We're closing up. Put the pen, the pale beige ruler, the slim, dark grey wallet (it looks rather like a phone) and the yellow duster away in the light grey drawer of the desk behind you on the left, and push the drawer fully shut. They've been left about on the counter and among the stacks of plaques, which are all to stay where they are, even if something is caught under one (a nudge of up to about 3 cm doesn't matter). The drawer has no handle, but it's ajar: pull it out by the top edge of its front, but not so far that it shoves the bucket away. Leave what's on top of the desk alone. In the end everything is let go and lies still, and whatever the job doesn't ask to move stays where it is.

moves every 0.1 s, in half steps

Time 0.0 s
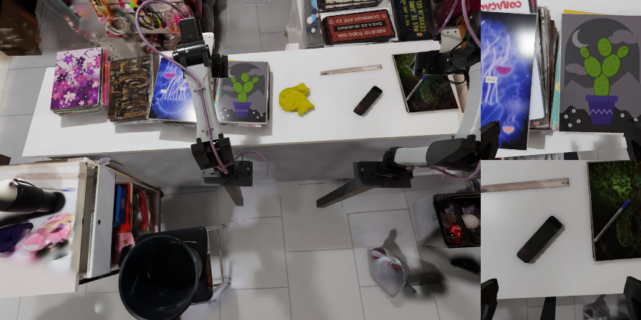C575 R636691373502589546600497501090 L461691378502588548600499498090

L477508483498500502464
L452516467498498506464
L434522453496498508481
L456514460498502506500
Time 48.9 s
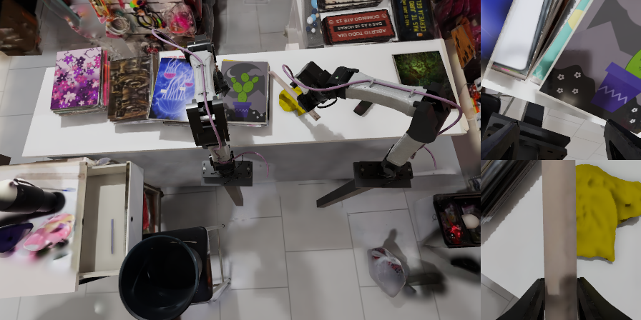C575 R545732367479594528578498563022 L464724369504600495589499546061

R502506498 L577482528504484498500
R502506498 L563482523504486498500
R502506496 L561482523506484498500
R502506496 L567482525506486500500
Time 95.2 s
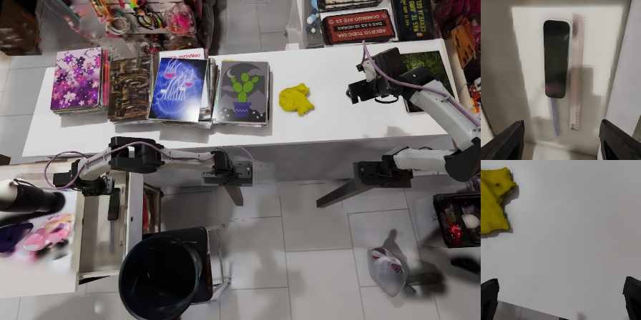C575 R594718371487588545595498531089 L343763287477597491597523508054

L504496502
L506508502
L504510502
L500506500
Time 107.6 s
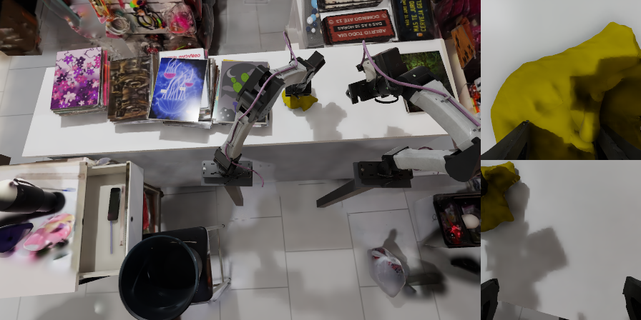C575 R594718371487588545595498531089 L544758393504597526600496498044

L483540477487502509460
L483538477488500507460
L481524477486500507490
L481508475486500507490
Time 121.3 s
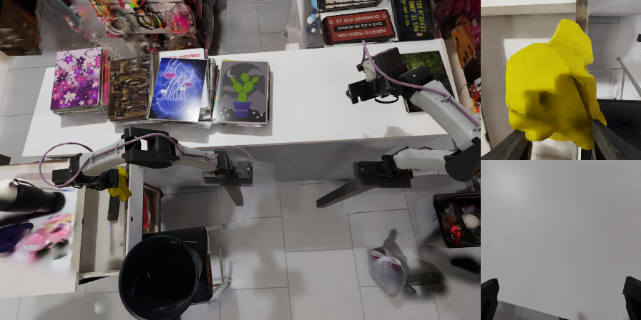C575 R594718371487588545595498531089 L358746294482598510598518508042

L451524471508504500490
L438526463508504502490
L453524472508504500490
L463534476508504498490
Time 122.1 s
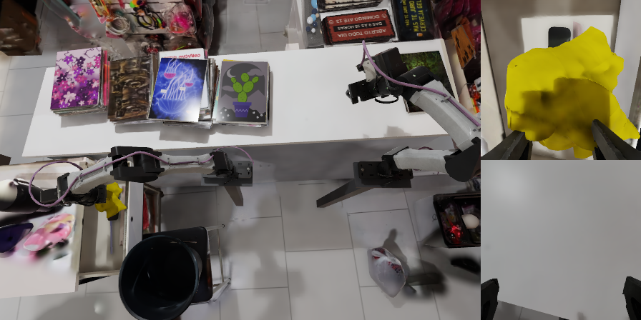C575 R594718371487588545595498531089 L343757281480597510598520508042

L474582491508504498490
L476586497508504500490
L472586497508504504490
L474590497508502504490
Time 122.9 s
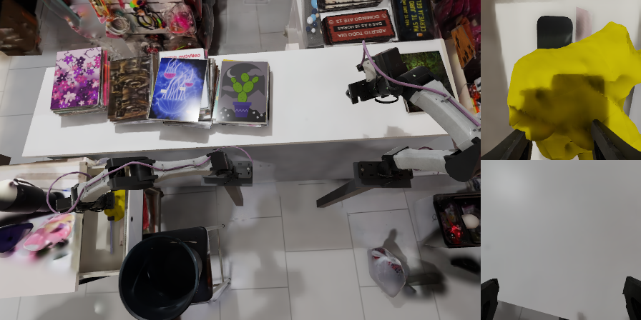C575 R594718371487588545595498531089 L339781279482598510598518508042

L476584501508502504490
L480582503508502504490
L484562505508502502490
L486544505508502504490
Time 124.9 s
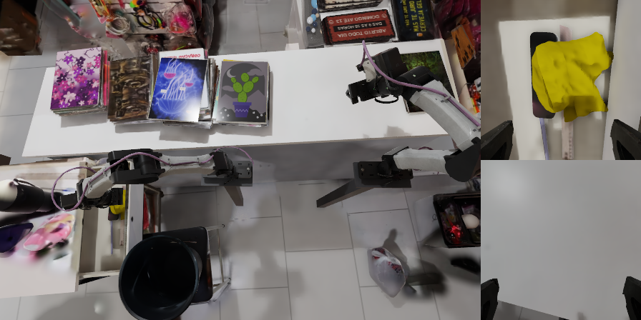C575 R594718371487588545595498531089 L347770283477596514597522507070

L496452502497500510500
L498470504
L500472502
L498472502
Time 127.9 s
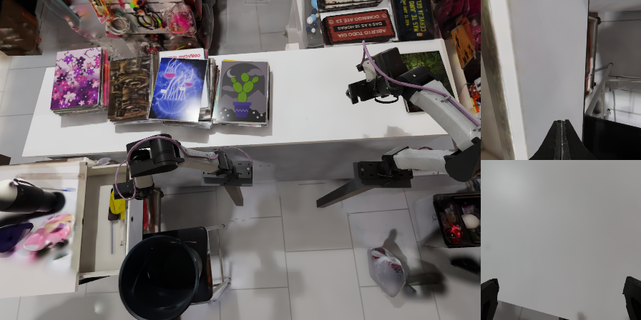C575 R594718371487588545595498531089 L370780291451586510587549507000

L414522506503500518500
L388496502501502522500
L396484499501500522500
L396484497501500524500
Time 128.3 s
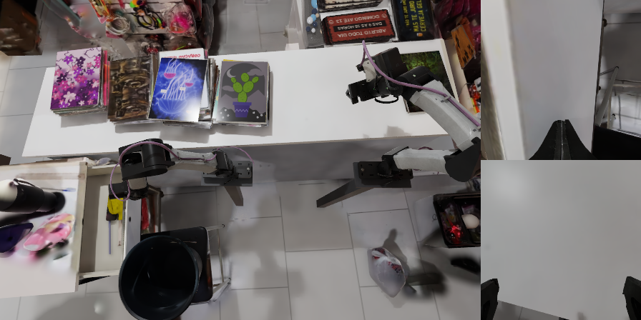C575 R594718371487588545595498531089 L361784291449585511586551507000

L380476494499502528500
L370474493498502532500
L360468493498502536500
L358464493498502538500
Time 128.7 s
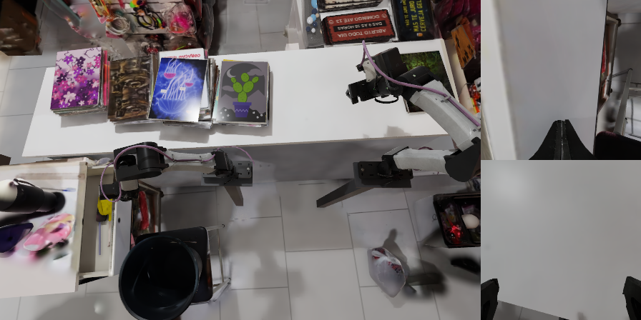C575 R594718371487588545595498531089 L348785290444582510583555507000

L358464493498502538500
L358462493498502538500
L366462493498502536500
L380462496498502534500
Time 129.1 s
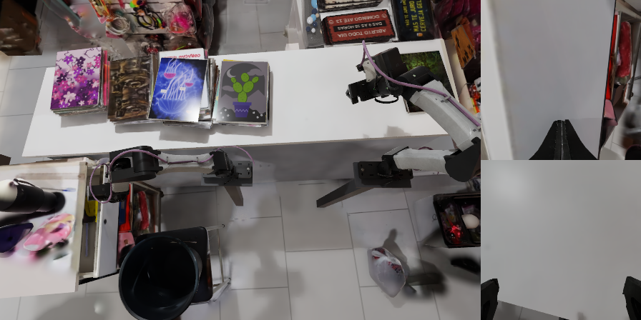C575 R594718371487588545595498531089 L333785289438578510578562507000

L408462497499502528500
L420462498499502526500
L426464500499502524500
L426470498499502522500
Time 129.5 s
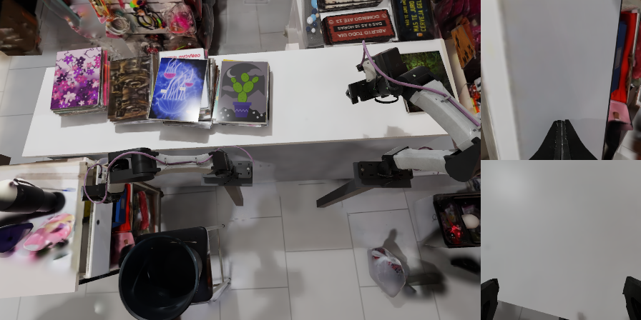C575 R594718371487588545595498531089 L326784288434575510576565506000

L428470500499502522500
L436470501499502522500
L442470501499502520500
L444470501499502520500
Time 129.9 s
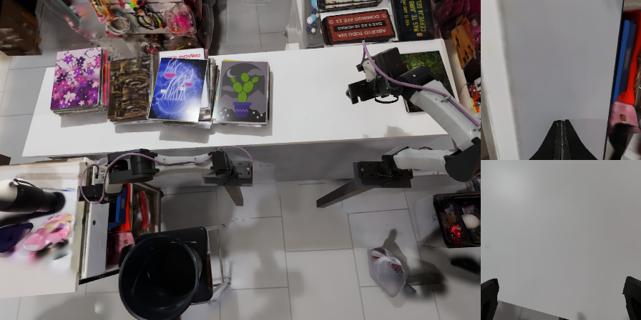C575 R594718371487588545595498531089 L323784288433574509575566506000

L442468501499502518500
L440468501499502520500
L442470501499502518500
L450470501499502520500
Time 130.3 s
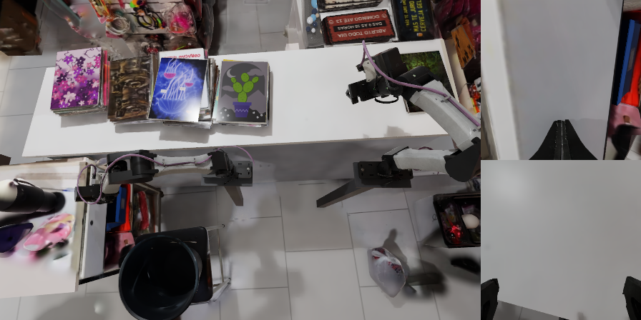C575 R594718371487588545595498531089 L320784288433574510575566506000

L454470502499502520500
L458470502499502518500
L460470502499502518500
L460470502499502518500
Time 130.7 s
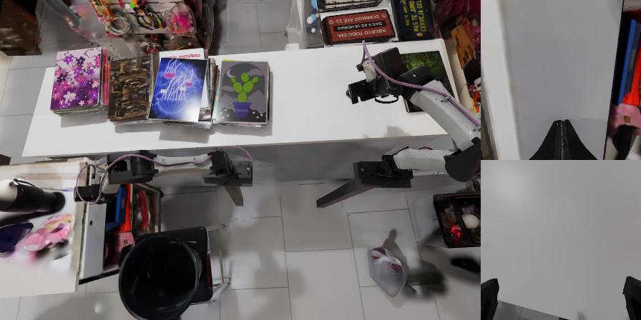C575 R594718371487588545595498531089 L320784288433574510575566506000

L460470502499502520500
L462470502499502518500
L466472502499502518500
L472472503499502516500
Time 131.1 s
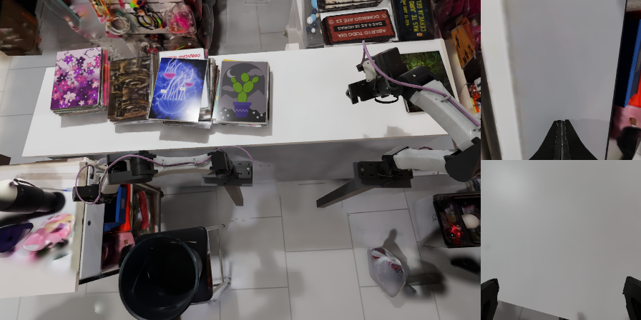C575 R594718371487588545595498531089 L317784288432572509573568506000

L478474503499502514500
L480476501499502512500
L480478501499502512500
L480478501497502512500
L480478501497502512500
L480476503497502512500
L480478503497502512500
L480478501499502512500
L480476501499502512500
L480478503497502512500
L480478501497502512500
L508464506500504506540
L534450510502506502540
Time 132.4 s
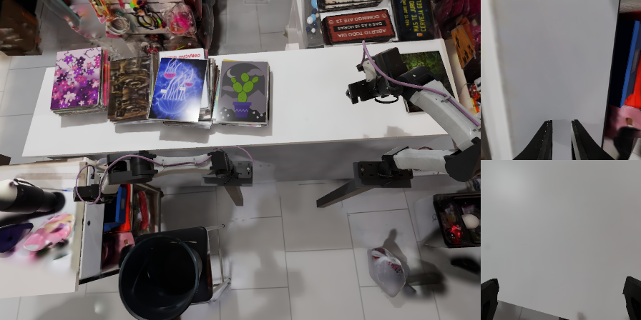C575 R594718371487588545595498531089 L320786288433574510575566507026

L552432511504506502540
L561388513508510498522
L585382514511510483514
L601386517516514467500
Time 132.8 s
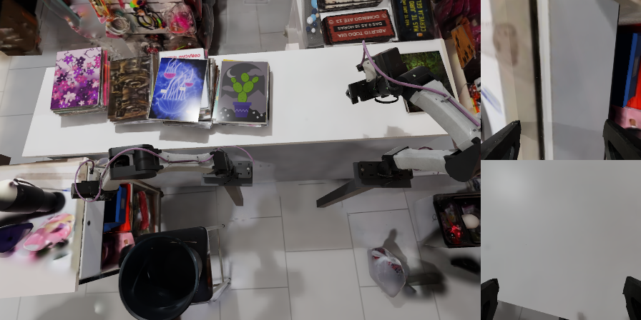C575 R594718371487588545595498531089 L323768291430570516571570506059

L611394516520514455500
L610456510517510451500
L596506507512506455500
L586542508510504458500
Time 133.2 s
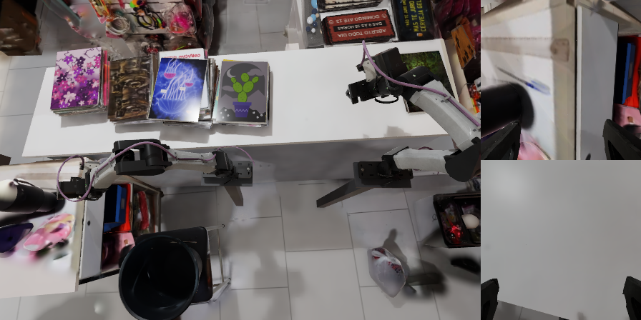C575 R594718371487588545595498531089 L328753292435573522576565505059

L578548508508502464500
L566540503506502470500
L560536501505500472500
L556534501505500474500
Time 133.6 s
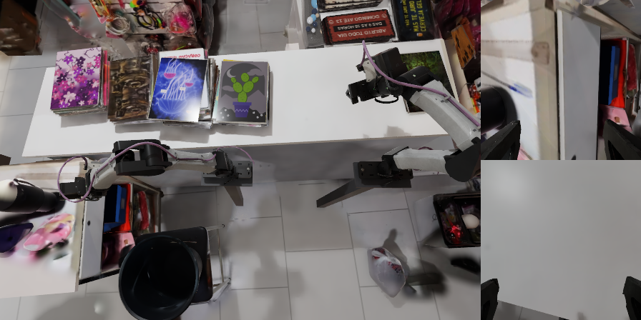C575 R594718371487588545595498531089 L332756292441577524580560506059

L548526502503500478500
L536516504503500484500
L522504505502500492500
L508496502
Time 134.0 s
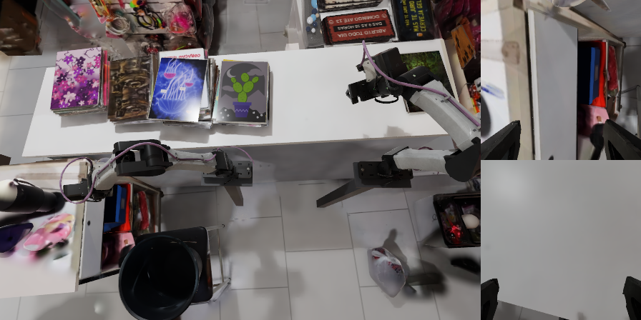C575 R594718371487588545595498531089 L337759293447581525584553507059

L500494500
L498496500
hold
hold
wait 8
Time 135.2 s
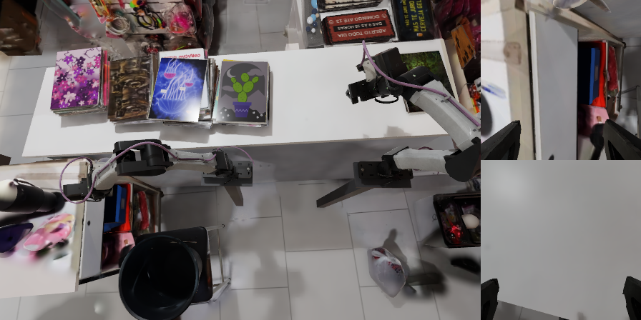C575 R594718371487588545595498531089 L337758293447581525584553507059

hold
hold
hold
hold
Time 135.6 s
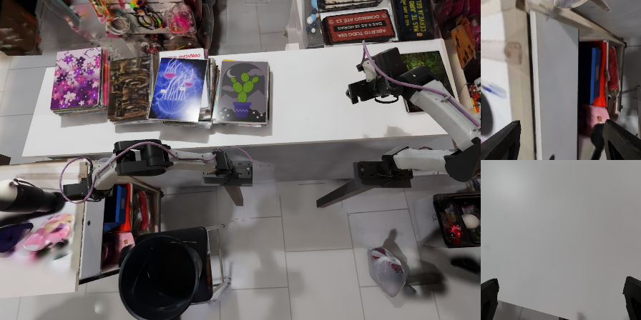C575 R594718371487588545595498531089 L337758293447581525584554507059

hold
hold
hold
hold
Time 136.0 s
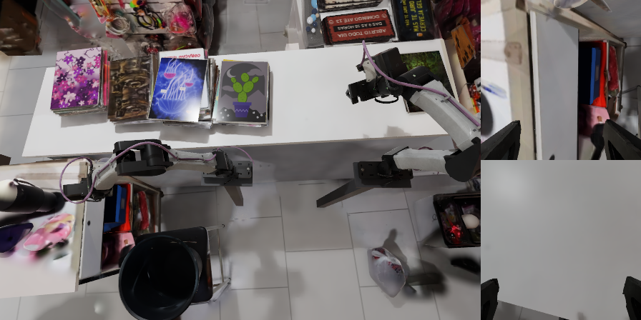C575 R594718371487588545595498531089 L337758293447581525584554507059

done
